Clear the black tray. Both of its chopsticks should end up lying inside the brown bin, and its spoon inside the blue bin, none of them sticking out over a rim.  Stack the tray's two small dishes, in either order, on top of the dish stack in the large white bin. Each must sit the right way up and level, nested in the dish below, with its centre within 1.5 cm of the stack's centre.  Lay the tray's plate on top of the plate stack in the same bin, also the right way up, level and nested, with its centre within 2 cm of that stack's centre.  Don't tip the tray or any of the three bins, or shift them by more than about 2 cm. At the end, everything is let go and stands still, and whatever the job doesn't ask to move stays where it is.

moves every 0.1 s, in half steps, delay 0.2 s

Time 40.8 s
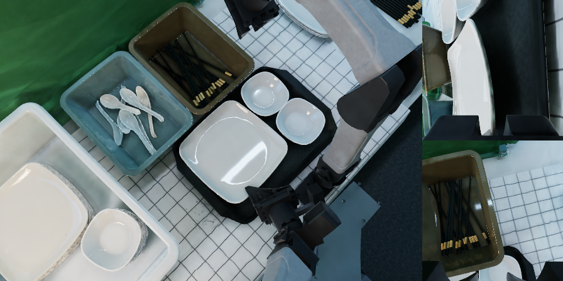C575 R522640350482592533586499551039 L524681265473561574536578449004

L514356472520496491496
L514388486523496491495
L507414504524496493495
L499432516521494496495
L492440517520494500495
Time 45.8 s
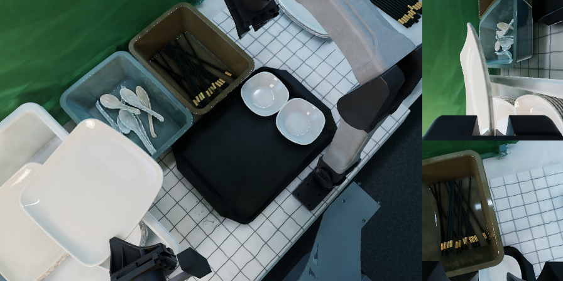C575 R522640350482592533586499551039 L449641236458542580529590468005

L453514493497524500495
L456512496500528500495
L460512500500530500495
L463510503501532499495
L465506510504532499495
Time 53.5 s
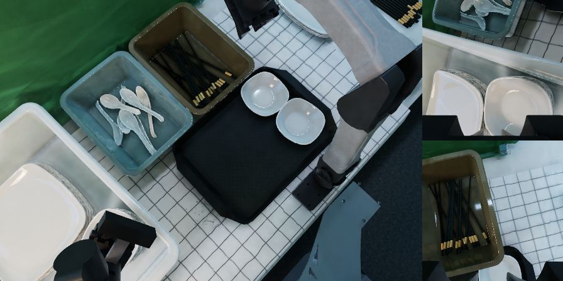C575 R522640350482592533586499551039 L442653234471581551581549469025

L577472556511470469500
L580476559510470467500
L582480559510472467500
L582482559510472467500
L587488557508474466500
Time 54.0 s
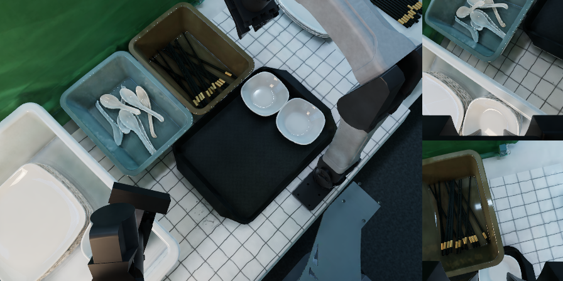C575 R522640350482592533586499551039 L458649243478586546593532485031

L589494557508474466500
L585498553508476466500
L588504553507478465500
L592508555505478463500
L598510554507480462500
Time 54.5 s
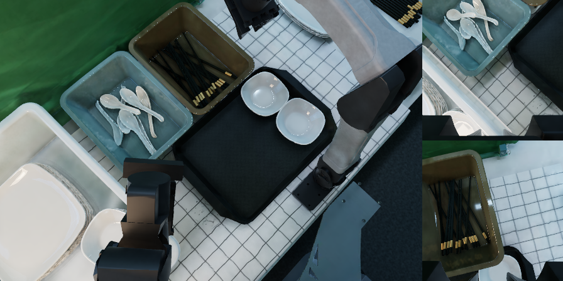C575 R522640350482592533586499551039 L470649251484589543598518499031

L599516553504480462500
L601516554504480459500
L602516559505480460500
L604518557505480460500
L605518556505480460500
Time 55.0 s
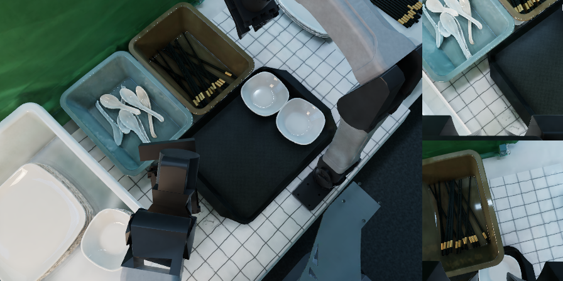C575 R522640350482592533586499551039 L486654260494591541599500515031

L602518556505480460500
L601518554504480459500
L602520553503480460500
L604518552503482460500
L605520550503482460500
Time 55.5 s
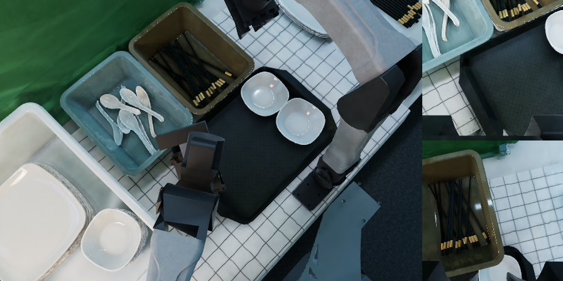C575 R522640350482592533586499551039 L500659268503591542595484528031

L605518550501482459500
L602518550500482460500
L604518549500482460500
L605520547500482460500
L604518546500482460500
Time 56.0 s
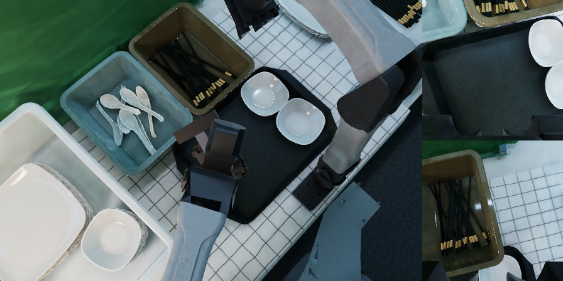C575 R522640350482592533586499551039 L515665277514589543585467541031

L604518546500482460500
L604518546500482460500
L602518545498482462500
L599518542497484463500
L592516538498486465500
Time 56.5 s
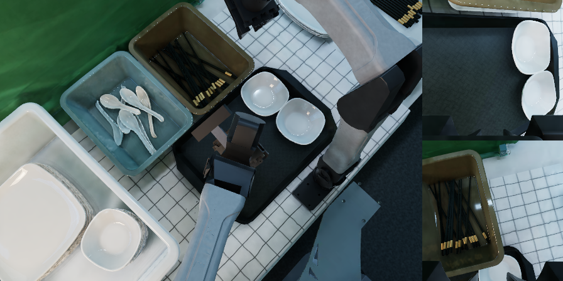C575 R522640350482592533586499551039 L531671286524585547571452551031

L584512532498488467500
L572508526497490472500
L564504521498494476500
L557500519501496479500
L552500515503498480500
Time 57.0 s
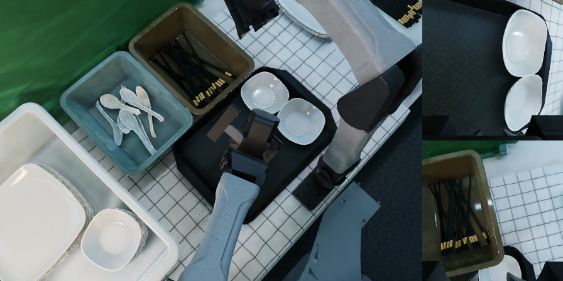C575 R522640350482592533586499551039 L543676293532582549556443560031

L548500514503500483500
L547502512501502484500
L545502511500502486500
L545502511501502484500
L545500511501502484500
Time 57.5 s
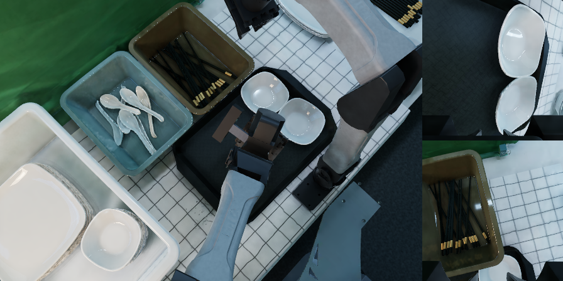C575 R522640350482592533586499551039 L547677295534580550550440563031

L541498507501504487500
L535498504503506489500
L533496501504506490500
L530496501503508491500
L528500497501508493500
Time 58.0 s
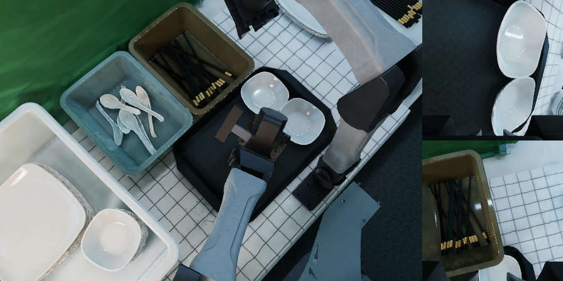C575 R522640350482592533586499551039 L549677297535578551546438563031

L528500497501508493500
L527500498501506493500
L517500500500504494500
L507498501
L501496504
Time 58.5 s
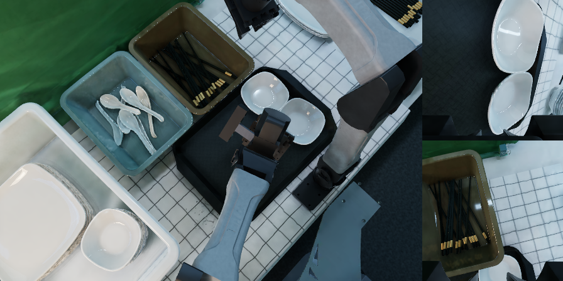C575 R522640350482592533586499551039 L552678296538577550546437562031

L499496504
L499498504
hold
hold
hold
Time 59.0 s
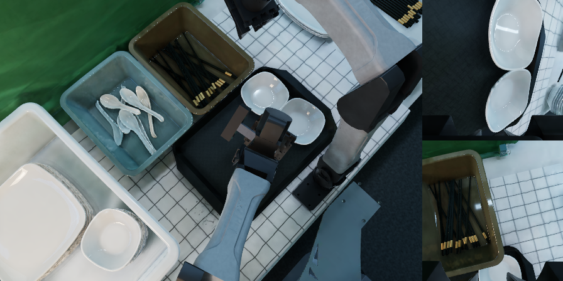C575 R522640350482592533586499551039 L553677296540577550546436561031

hold
L503510506
L507518513
L509530517
L509534514
L506526508
L506520508
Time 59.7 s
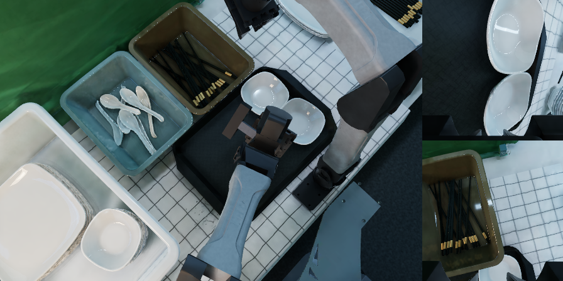C575 R522640350482592533586499551039 L555680298540576551546435561031

L506512508
L507510510
L504514507
L504512504
L504514504
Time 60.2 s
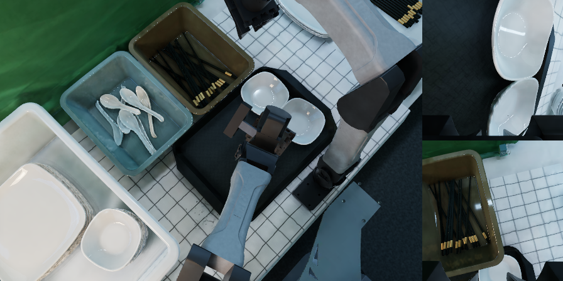C575 R522640350482592533586499551039 L556685301540576550545436562031

L506514506
L506510506
L504508501
L504504499
hold
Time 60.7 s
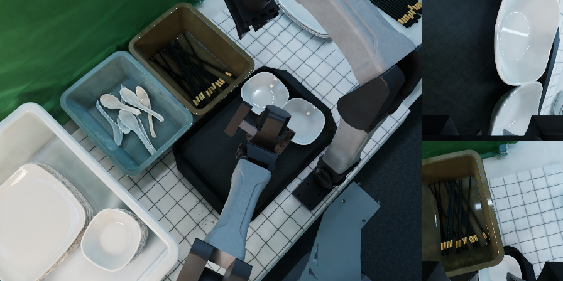C575 R522640350482592533586499551039 L556687301540577550545436562031

hold
hold
hold
hold
L497500500501498501469
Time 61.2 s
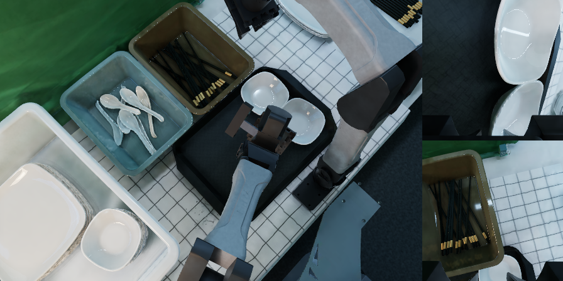C575 R522640350482592533586499551039 L557687301540577550546436562031

L497500500501498501469
L497502500501500501484
L497502497
L497502497
L497502497
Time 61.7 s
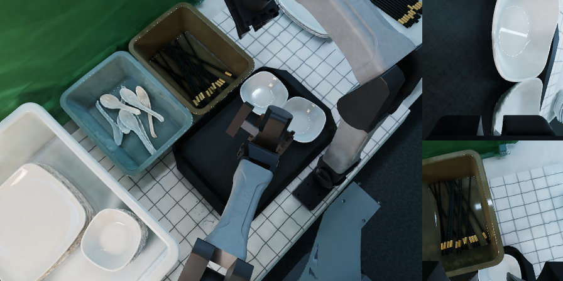C575 R522640350482592533586499551039 L557687301540576551545435561002

L496486496
L496470493
L490438487
L484404485
L484380487
L490364496511500494498
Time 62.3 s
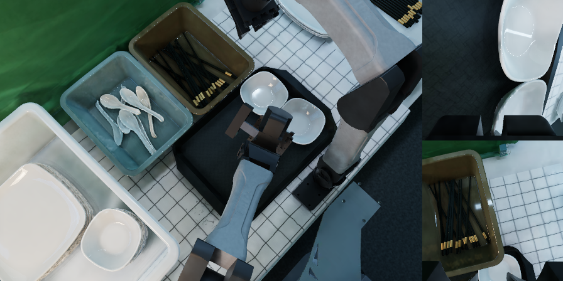C575 R522640350482592533586499551039 L556687299538579548547438564002

L497378509516500493498
L502390516517500491498
L502408516517500491498
L500420511514500494498
L497424511513500493498
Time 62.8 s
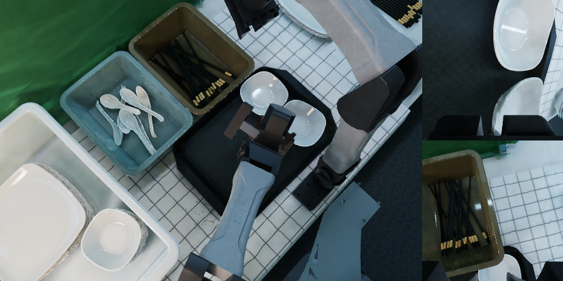C575 R522640350482592533586499551039 L555680297537580546547441565002

L500422511513500493498
L500428511513500493498
L499442513511500494498
L496470507506500497498
L497500503
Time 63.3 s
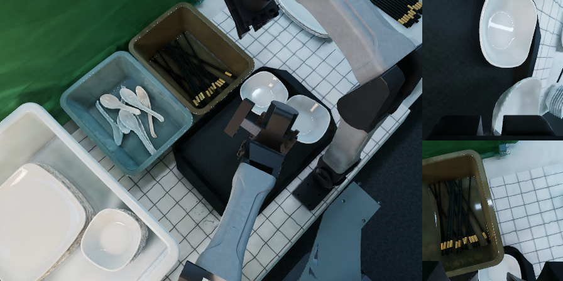C575 R522640350482592533586499551039 L555672298539578550546437562002

L496520499
L499522496
L501522496
L501522496
L500520497
L500520497
L500518497
L500518497
L500518497
L487514490
L474510480
L450504465
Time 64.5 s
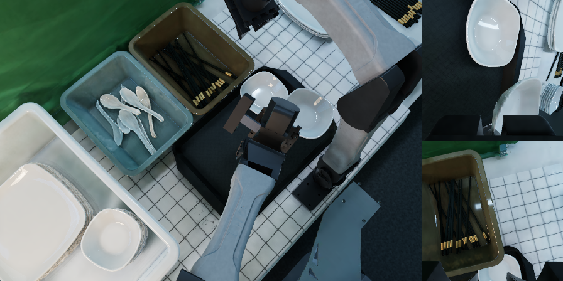C575 R522640350482592533586499551039 L554668299540575552545434560002

L432480455501498501498
L432440458510498499498
L435410461516498496498
L436410459517498494498
L436428454513500496498
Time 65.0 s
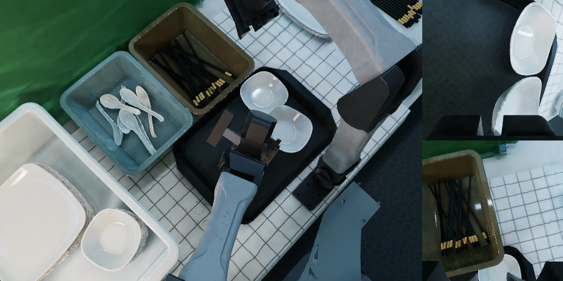C575 R522640350482592533586499551039 L543675291536581547546441566002

L432446450508500497498
L430456448507500499498
L433454448507500499498
L435450450510500499498
L435448447510500499498
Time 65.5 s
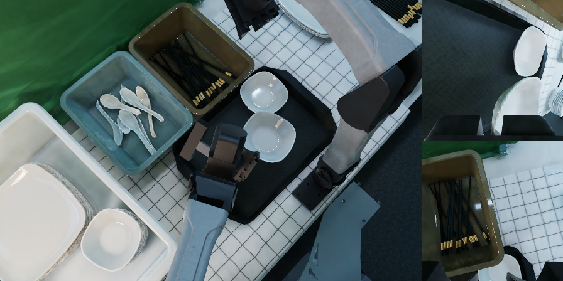C575 R522640350482592533586499551039 L527666282535579550544439566002

L433452445508500500498
L432456444507502499498
L432462441506502500498
L435464441506502500498
L436466440506502500498
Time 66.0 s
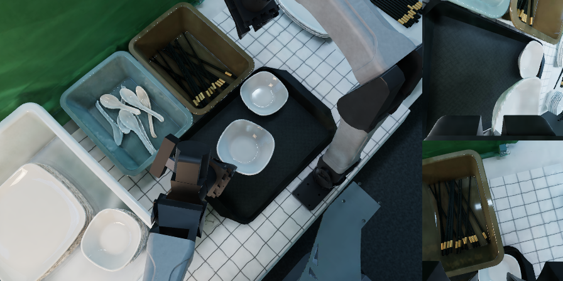C575 R522640350482592533586499551039 L513660274534578553542437565002

L436464442508502500498
L436468442507502501498
L436468442507504501498
L437470441506504500498
L439472442506504500498
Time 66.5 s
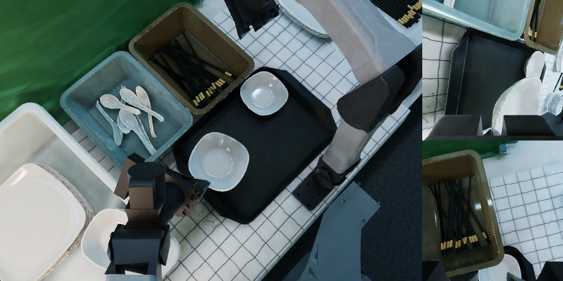C575 R522640350482592533586499551039 L498655264532578554541437566002

L440474441507504501498
L440476441507506501498
L442476442507506501498
L442480442509506503498
L442480442509506503498
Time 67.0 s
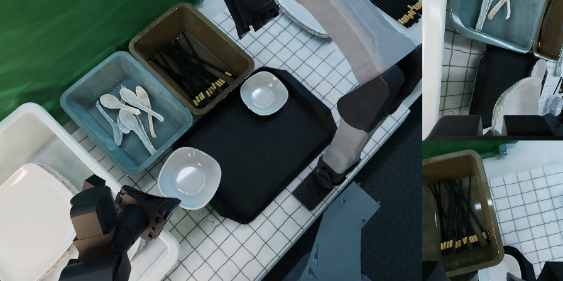C575 R522640350482592533586499551039 L481651253531578554539438568002

L443480444509506503498
L442482445510508504498
L440480449511508506498
L440476452514508506498
L437474455516508507498
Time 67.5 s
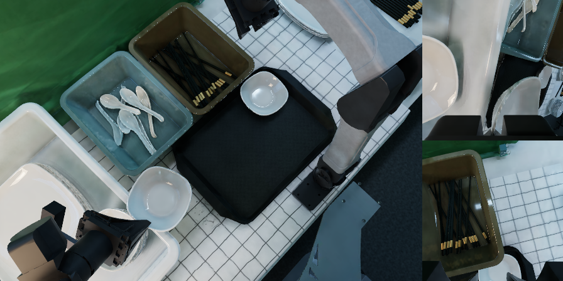C575 R522640350482592533586499551039 L467650243530579553536439570002

L435474461516508510498
L440478466516510510498
L439488468511510508498
L435496464510508507498
L430500462509506508498
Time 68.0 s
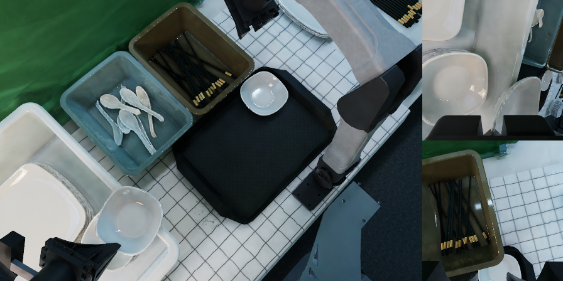C575 R522640350482592533586499551039 L453648233529578556535437570002

L438518466510508510498
L447534473510508510498
L460542478507508507498
L477532486506506506498
L497538492503506500498
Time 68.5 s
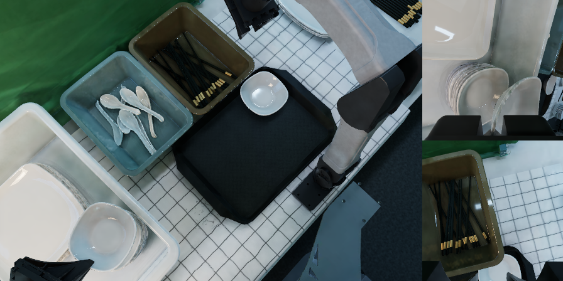C575 R522640350482592533586499551039 L438652225526577558537436568002

L506540497
L508544497
L510540496
L510530496
L508524497
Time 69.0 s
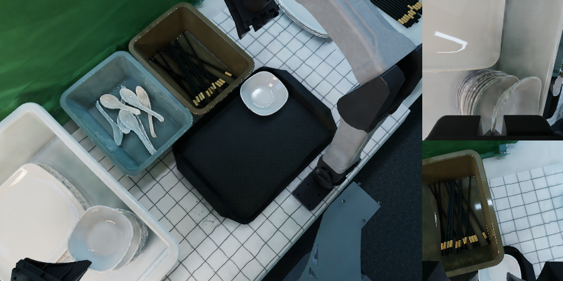C575 R522640350482592533586499551039 L437659224526577558540436566002

L508524497
L508526497
L508526497
L508526497
L508518497
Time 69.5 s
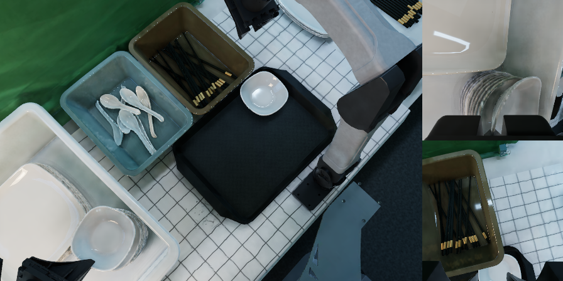C575 R522640350482592533586499551039 L437663224527577558540436566002

L511514497
L510510499
L508508497
L508508497
L508508497
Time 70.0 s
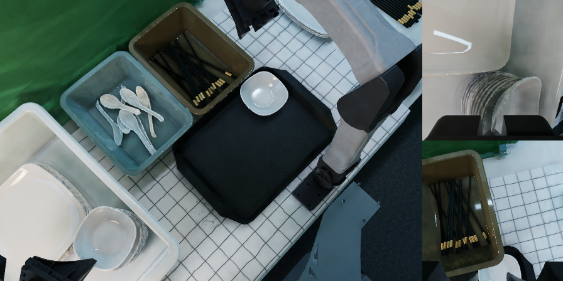C575 R522640350482592533586499551039 L437664224527577558540436566002

L507506499
L503502500
hold
hold
hold
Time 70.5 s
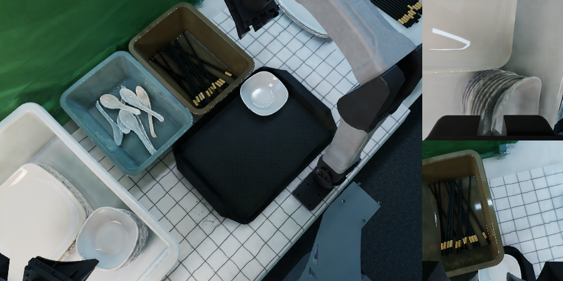C575 R522640350482592533586499551039 L438665224528576558539436566002

L501500499500500500514
L501500499500500500511
L500500500500500500510
hold
hold
hold
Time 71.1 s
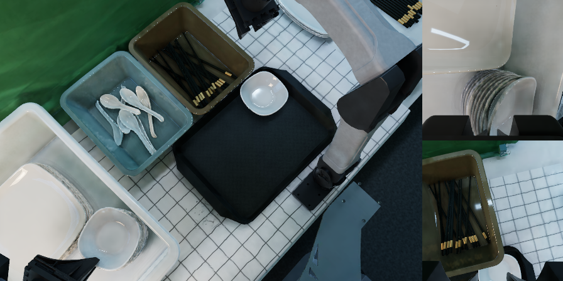C575 R522640350482592533586499551039 L438665224528576559539435566013

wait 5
L494492492
L490482485
L489464480
L479446485501502507500
L483426503506502511500
L493414518507502513500
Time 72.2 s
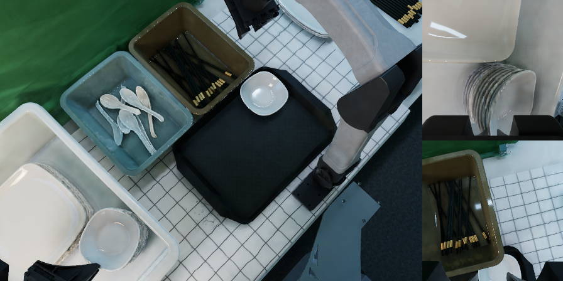C575 R522640350482592533586499551039 L439663221531576557535435567013

L517426539507500513500
L537438556509500514500
L549448565509496511500
L554458565506492508500
L557468562503488503500
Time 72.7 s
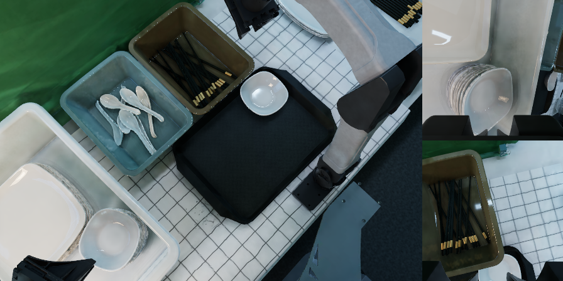C575 R522640350482592533586499551039 L442651228527575560543435562013

L563478556500488500500
L561486555499486499500
L561488555497486500500
L558490555497484500500
L556492555499484501509
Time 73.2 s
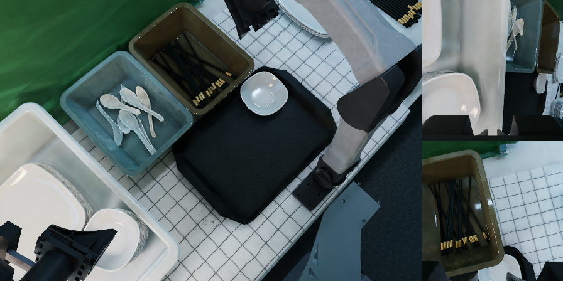C575 R522640350482592533586499551039 L455646243524572565547433558013

L553494555497484503509
L551496553499484504500
L550498555499484504500
L547504558499484504500
L543508556499484504500
